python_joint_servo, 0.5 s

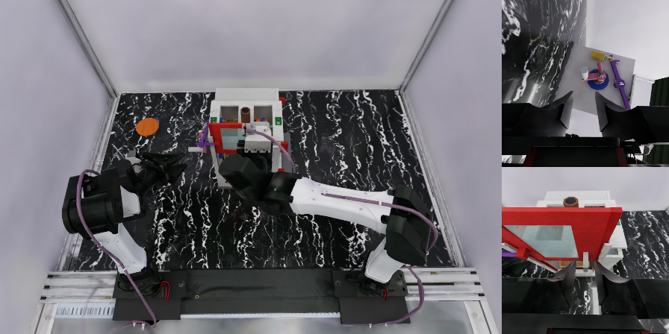R joints 65 94 74 -14 62 32, 295 11 245, 97 -2 -26, -2 -100 -1, 35. L joints 13 100 22 60 44 -86, 359 247 102, 83 -52 -22, 27 1 96, 43. Camera -183 11 959, 52 1 -86, 0 -100 -1
right.servo_j([1.136, 1.648, 1.290, -0.247, 1.075, 0.556])
right.gripper.move(0.035)
left.servo_j([0.222, 1.752, 0.381, 1.053, 0.763, -1.499])
left.gripper.move(0.043)

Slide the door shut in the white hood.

right.servo_j([1.136, 1.650, 1.290, -0.244, 1.072, 0.552])
right.gripper.move(0.000)
